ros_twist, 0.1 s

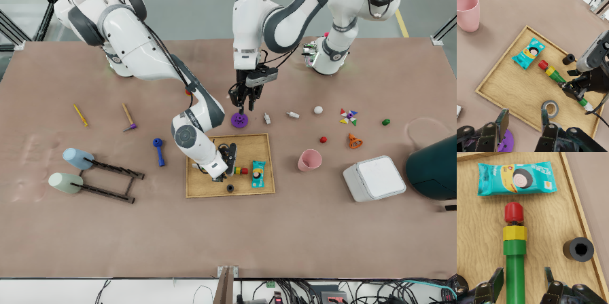R 590 -5 34, 4 29 -96, 99 -13 1, 51. L 401 79 223, 49 1 -87, 53 -80 29, 40. Camera 829 28 933, -34 -2 -94, 0 100 -2

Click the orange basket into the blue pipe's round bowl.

right_twist: {linear: {x: -0.002, y: -0.018, z: 0.065}, angular: {x: 0.00, y: 0.00, z: 0.00}}
right_gripper: {position: 0.050}
left_twist: {linear: {x: 0.004, y: 0.132, z: -0.039}, angular: {x: 0.05, y: 0.22, z: -0.19}}
left_gripper: {position: 0.040}
